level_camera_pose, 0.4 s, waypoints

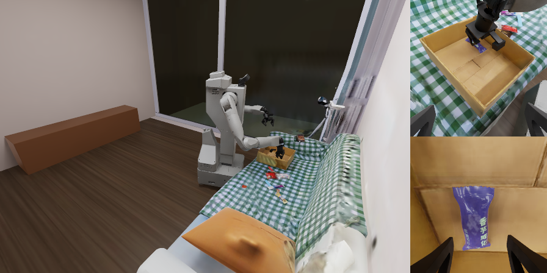R 788 1079 1715, 17 98 -13, 59 0 81, 55. L 735 831 2043, 11 57 -82, -98 -9 -19, 89. Base. Camera 1154, 0 43 90, 100 0 0
R697770679517598487559500581055 L684708761511557418402491481089 B500500500

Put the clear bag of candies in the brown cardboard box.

R696750675518598491546500589090
